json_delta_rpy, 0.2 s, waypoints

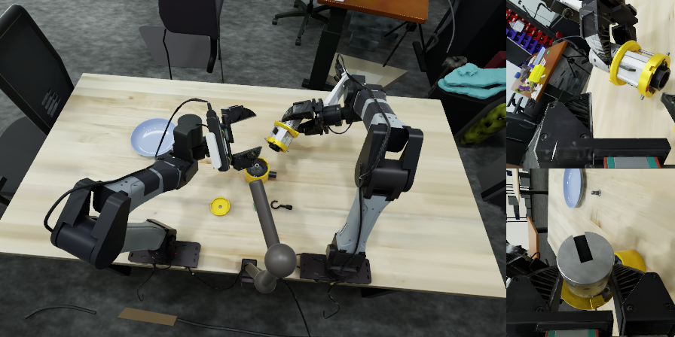R 388 -86 182, 7 90 -43, 17 -43 -88, 56. L 313 14 212, 52 -84 -16, -63 -25 -74, 89. Camera -170 -8 846, 50 3 -87, 9 -100 2

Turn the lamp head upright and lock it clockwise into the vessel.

{"right": {"position": {"x": -17.7, "y": 15.6, "z": 17.0}, "rotation": {"roll": -0.1, "pitch": -12.0, "yaw": 7.6}, "grip": 0.16}, "left": {"position": {"x": -13.8, "y": 5.0, "z": 4.8}, "rotation": {"roll": -5.3, "pitch": 13.0, "yaw": -0.1}, "grip": 0.95}}
